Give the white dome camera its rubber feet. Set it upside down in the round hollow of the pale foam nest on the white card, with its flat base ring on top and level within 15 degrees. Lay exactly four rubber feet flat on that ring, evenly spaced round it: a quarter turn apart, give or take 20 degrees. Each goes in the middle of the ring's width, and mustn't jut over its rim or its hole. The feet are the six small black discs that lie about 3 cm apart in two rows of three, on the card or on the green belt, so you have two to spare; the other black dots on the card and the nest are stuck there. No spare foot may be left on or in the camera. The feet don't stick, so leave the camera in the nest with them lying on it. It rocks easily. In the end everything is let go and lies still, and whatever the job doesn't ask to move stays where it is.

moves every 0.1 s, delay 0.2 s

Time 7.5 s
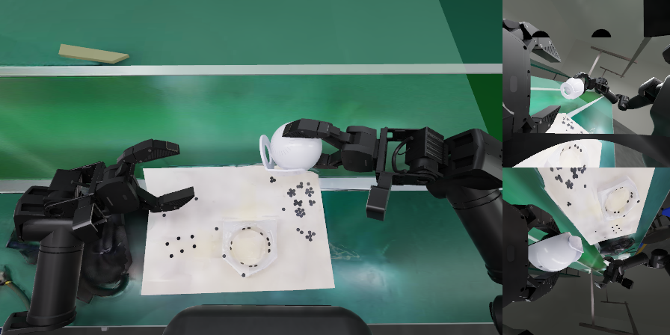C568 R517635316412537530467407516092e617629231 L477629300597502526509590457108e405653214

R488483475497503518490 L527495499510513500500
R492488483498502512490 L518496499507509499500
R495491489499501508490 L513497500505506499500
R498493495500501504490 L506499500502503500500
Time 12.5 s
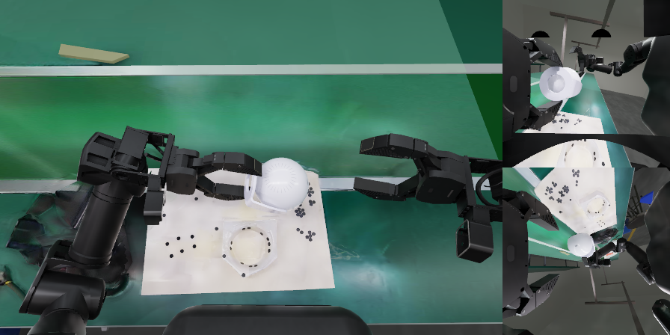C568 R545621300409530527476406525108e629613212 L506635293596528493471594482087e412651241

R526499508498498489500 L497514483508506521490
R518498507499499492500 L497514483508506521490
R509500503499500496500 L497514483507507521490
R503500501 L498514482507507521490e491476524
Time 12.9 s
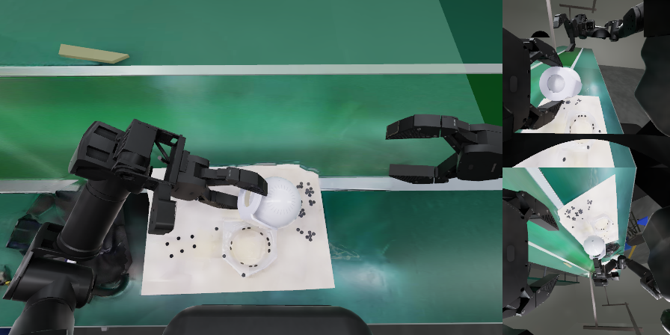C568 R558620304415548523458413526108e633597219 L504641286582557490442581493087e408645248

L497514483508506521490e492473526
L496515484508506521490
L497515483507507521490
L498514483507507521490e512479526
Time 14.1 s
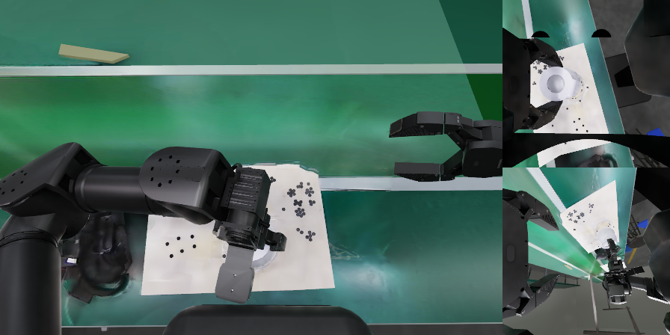C568 R559620305416550523456414527108e634595220 L501658267507600497403508524087e417615277

L498503500502500503490e502482506
L499501503
hold
hold
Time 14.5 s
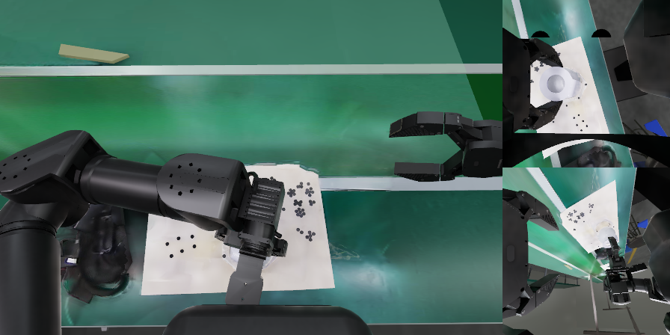C568 R559620305416550523456414527108e634595220 L500659266500600499403500526087e420609281

hold
L500506501
L500511500
L500517499e498491502
L500520498e498487503
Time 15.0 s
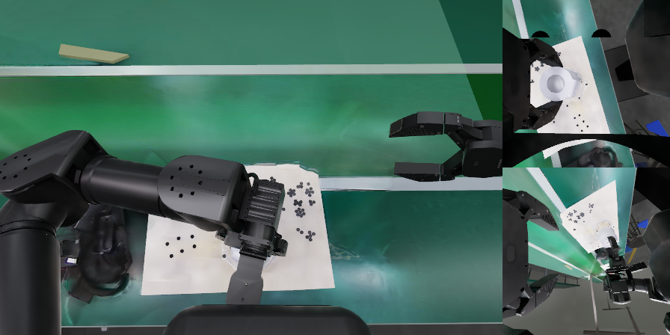C568 R559620305416550523456414527108e634595220 L500661266500600501403500526087e420608281

L497517501
L498515501
L499512500e500487503
L499510499e501482504
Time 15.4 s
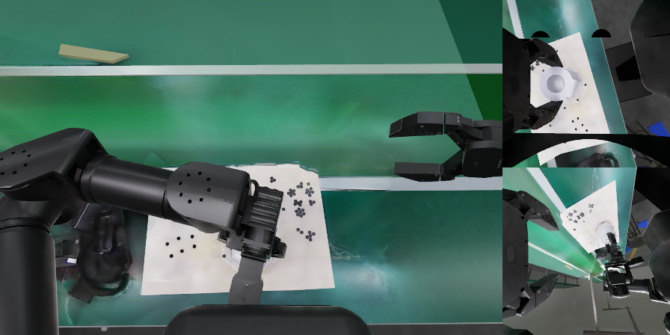C568 R559620305416550523456414527108e634595220 L500667266500600501403500526087e420606281

L498505502
L499503500
L499502499e501491502
L499502499e501491502
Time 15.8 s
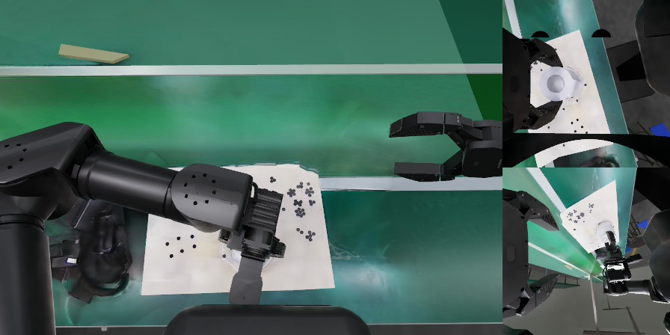C568 R559620305416550523456414527108e634595220 L500670266500600500403500526087e420602282

L499502500
L499502499
L499502499
L499502499
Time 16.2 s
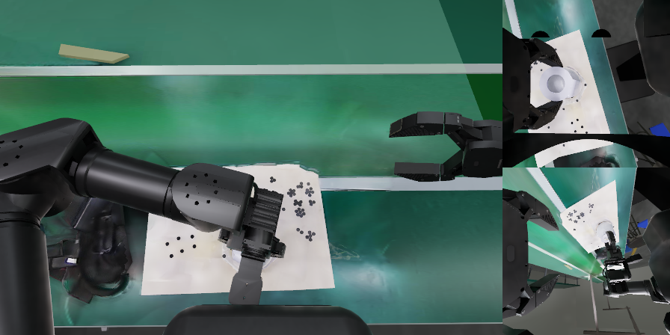C568 R559620305416550523456414527108e634595220 L500670266500600500403500526087e420599283

L499502499
L499502499
L499502499499500501521
L499502499499500501521
L499501500499500500519
L500500500500500500509e500493501
Le501493501
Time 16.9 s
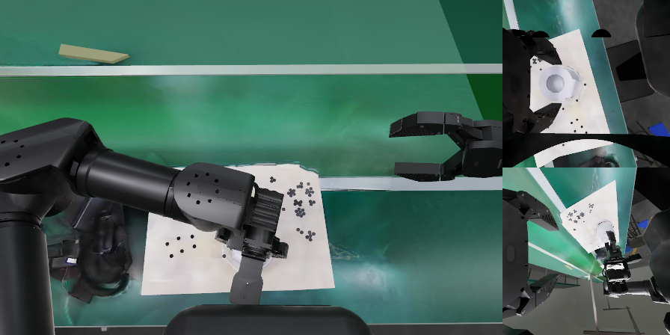C568 R559620305416550523456414527108e634595220 L500671266500600500403500526102e420599283

hold
L500493499
L500486499
L497480502
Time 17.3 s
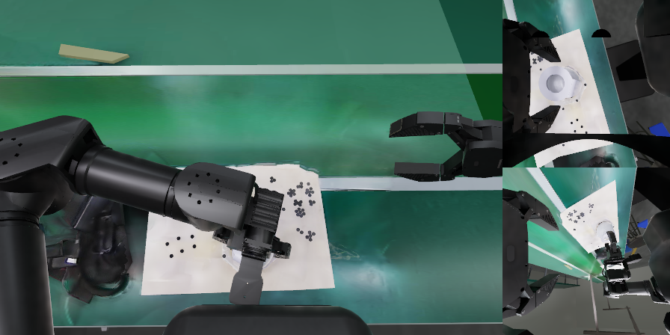C568 R559620305416550523456414527108e634595220 L500671266499600500403500526108e420598283

L494477504e492475500
L482480506500497499492e479473495
L471483510501496500492
L457490510501494500481
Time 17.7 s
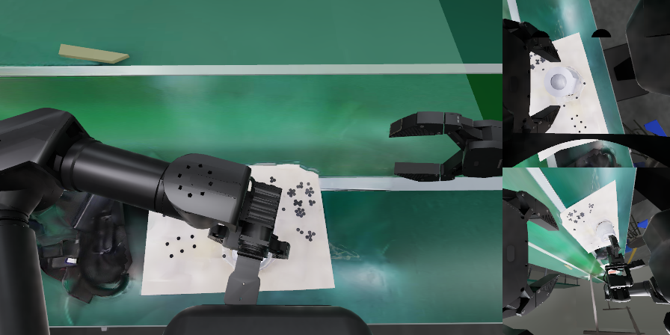C568 R559620305416550523456414527108e634595220 L498663266500600499403500525108e416593282

L449494511501493500485
L450505510501491500472
L455514509500489500479
L464529504499486500460
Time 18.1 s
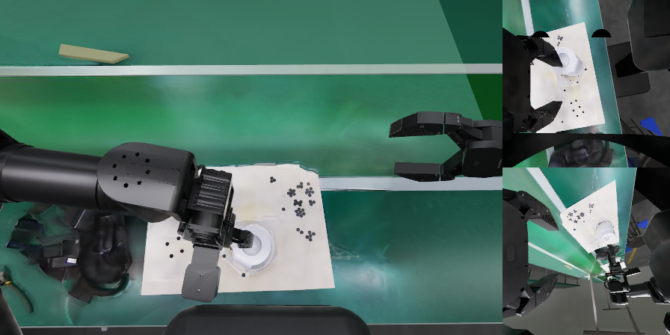C568 R559620305416550523456414527108e634595220 L480660270500600500401500516089e399589273

L470540503499483500470
L477546498499484500461
L483546498499486500474
L490538496498491499477
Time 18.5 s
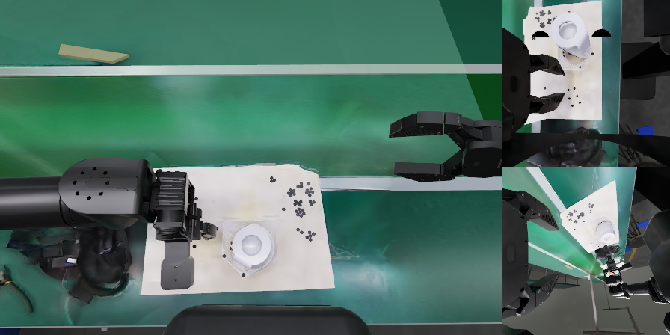C568 R559620305416550523456414527108e634595220 L465672273500600501400500495048e386594261

L493529497498494500488
L497518499499497500494e499512496
L499511499e499509497
L501504500
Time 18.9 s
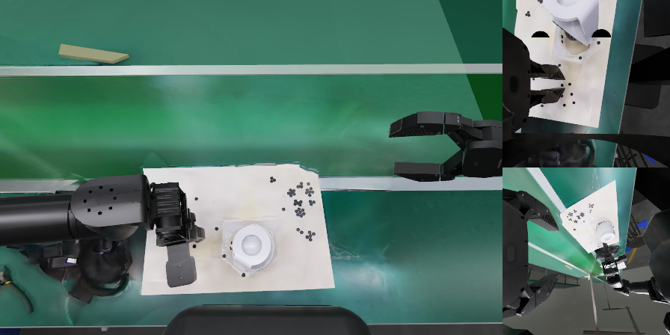C568 R559620305416550523456414527108e634595220 L461686272500600500401500483022e383599257

hold
hold
hold
hold
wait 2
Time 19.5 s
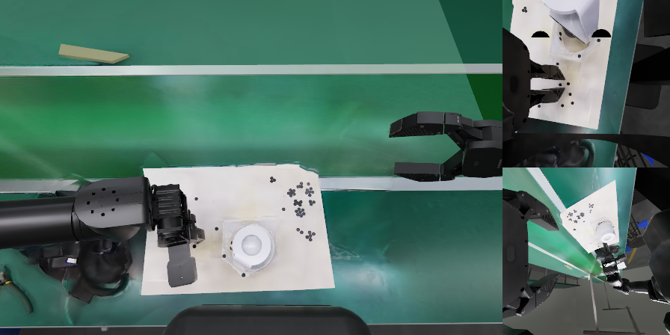C568 R559620305416550523456414527108e634595220 L461688272500600499401500483021e383601256

hold
L500505496
L500511493
L500514489
L501514488
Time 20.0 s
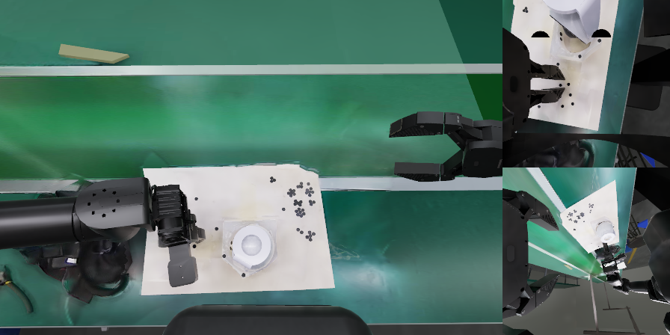C568 R559620305416550523456414527108e634595220 L461689272500600500402500482021e383602256

L501512491
L500509494
L500506498
L500505499
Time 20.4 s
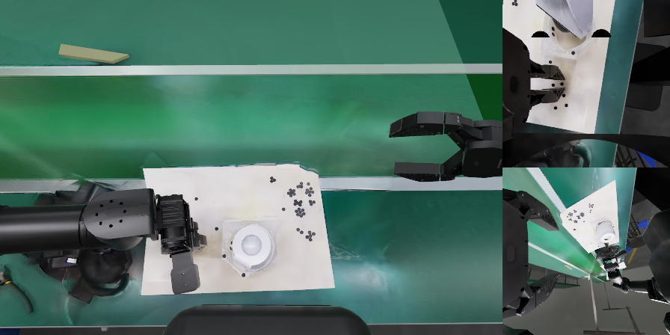C568 R559620305416550523456414527108e634595220 L461693269500600500402500483021e383604256

L500504499500500500487
L499504499500499500487
L498504499500499500490
L497504498
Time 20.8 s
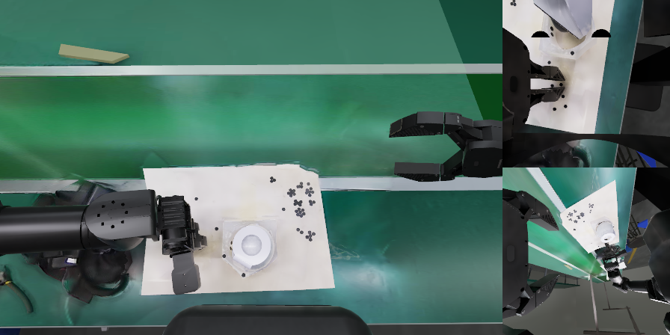C568 R559620305416550523456414527108e634595220 L462694269501600500401501483014e384604256

L497503498
L497503498
L497497498
L497492498
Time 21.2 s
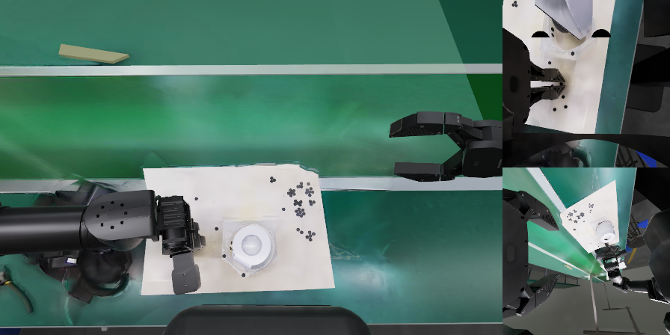C568 R559620305416550523456414527108e634595220 L462694269501600501402501483009e383604256

L499486499
L500483501
L500489501
L500496501
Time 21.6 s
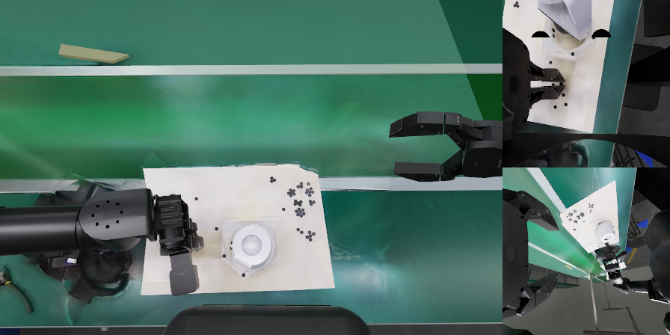C568 R559620305416550523456414527108e634595220 L461691268500600499402500482009e383603256

hold
hold
L505484500500501501500
L510469499500502501500
L519454501501503499500
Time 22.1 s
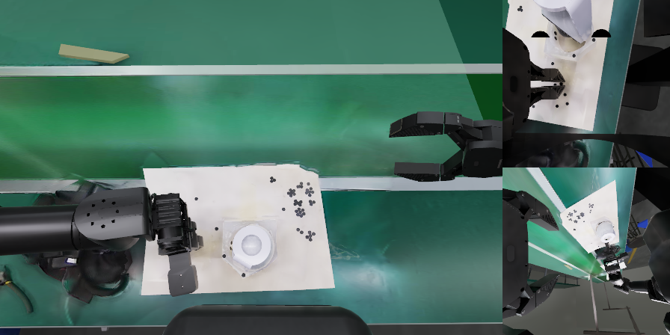C568 R559620305416550523456414527108e634595220 L462688268500600499402500482009e383602256

L521446501501503499500
L528446503502504499500
L533451503502504499500
L540466503502503499500
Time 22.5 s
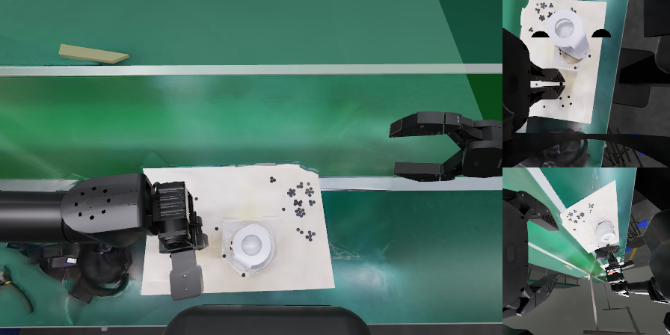C568 R559620305416550523456414527108e634595220 L468670267499600498401499485009e387597262

L546478504502502499500
L551491503
L555498504500502500500
L550504503
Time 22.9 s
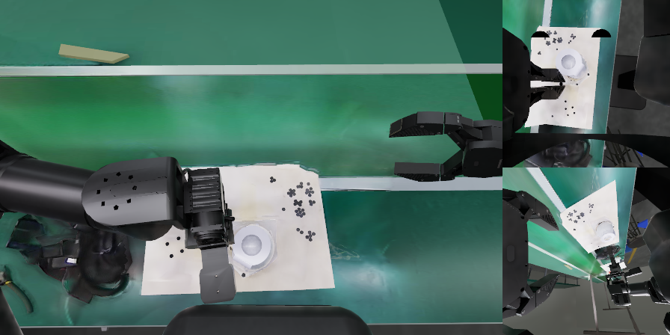C568 R559620305416550523456414527108e634595220 L485657268500600500401500489009e402592275

L544506502e547493515
L530508502e532490509
L519509504
L508508502
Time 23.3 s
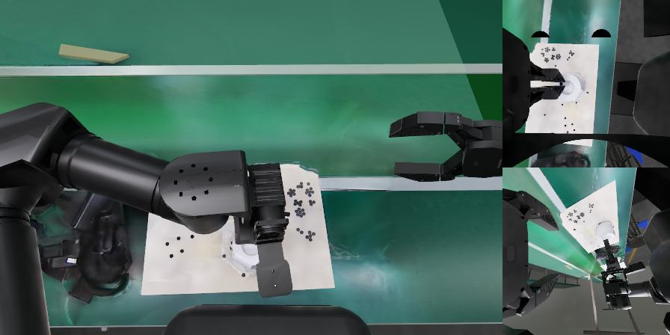C568 R559620305416550523456414527108e634595220 L504658270500600499400500491009e421591284

L503507500
L501505500e501495500
L500503499e501494500
hold
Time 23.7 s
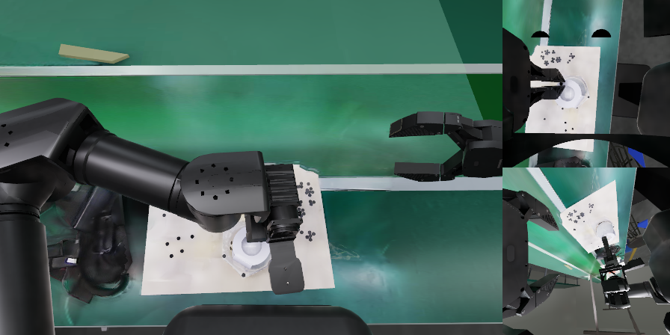C568 R559620305416550523456414527108e634595220 L508661271500600499400500490009e425590285

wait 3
L500502500
L500503501
L500503501
L500503501
